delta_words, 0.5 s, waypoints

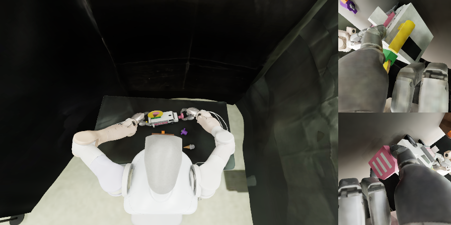R 147 1183 537, -60 80 -9, 16 1 -99, 43, tips -50 -72 201, -48 -127 201, -22 -78 98, -3 -80 91, 16 -86 80. L -148 1137 480, 58 81 9, -17 2 99, 73, tips -54 57 198, -54 146 198, -25 79 97, -3 80 94, 15 86 83. Camera 1219, 2 90 44, 100 -2 0

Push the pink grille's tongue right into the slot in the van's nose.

R left 21 up 1 near 3 tipaway 0 close 19t500500500i500501500 L right 1 tipaway 0 close 19t500500500i500500500r500500500
